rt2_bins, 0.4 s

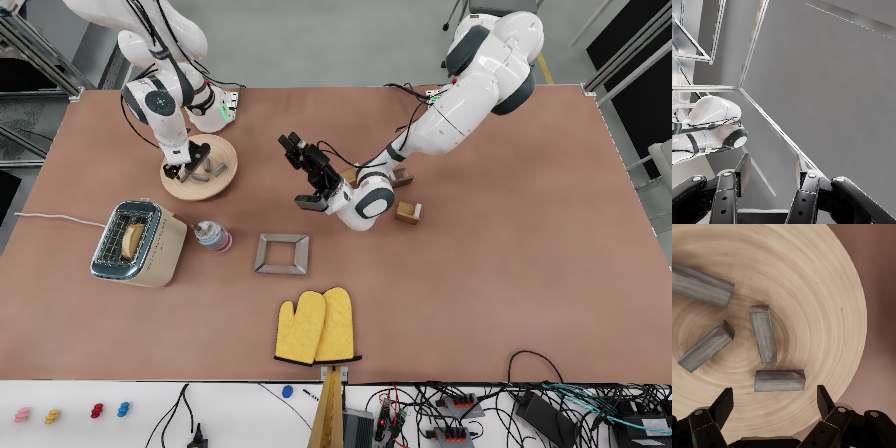R 282 -561 70, 0 -35 -94, 93 -34 13, 85. L 410 -95 406, -34 -57 75, 38 64 67, 49. Camera 828 28 931, -35 -1 -94, 0 100 -1

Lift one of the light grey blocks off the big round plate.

0 127 124 117 128 128 128 14 128 128 128 128 128 128 115
